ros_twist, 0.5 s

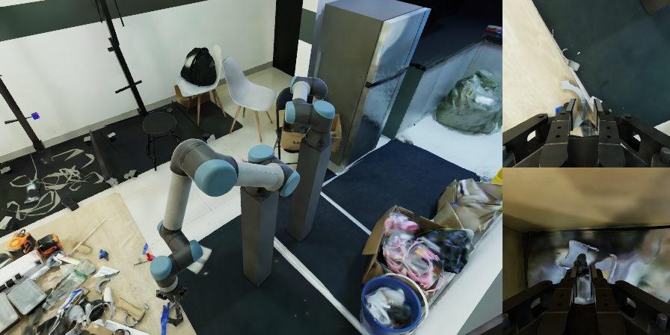R 532 -832 -228, 9 -14 -99, -83 -56 0, 13. L -66 841 24, 0 -1 -100, -60 -80 1, 22. Camera -627 962 1265, 50 -51 -70, -72 -69 0

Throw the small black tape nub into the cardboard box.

right_twist: {linear: {x: -0.001, y: 0.001, z: -0.033}, angular: {x: 0.00, y: 0.00, z: 0.00}}
right_gripper: {position: 0.035}
left_twist: {linear: {x: -0.002, y: 0.000, z: 0.000}, angular: {x: 0.00, y: 0.00, z: 0.00}}
left_gripper: {position: 0.000}
